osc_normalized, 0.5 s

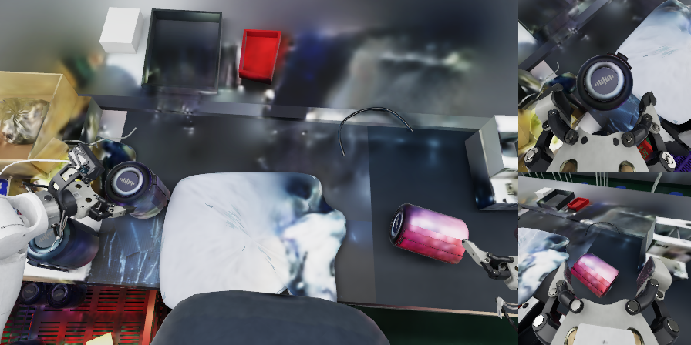R 357 -456 222, 90 36 -27, 37 -93 1, 120. L 412 334 156, 55 -53 -65, -69 -72 -1, 120. Camera 181 -4 912, 36 3 -93, 7 -100 0

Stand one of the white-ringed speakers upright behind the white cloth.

[0.000, 0.000, 0.000, 0.000, 0.000, 0.000, -1.00, 0.040, -0.037, -0.091, -0.005, 0.000, 0.001, -1.00]
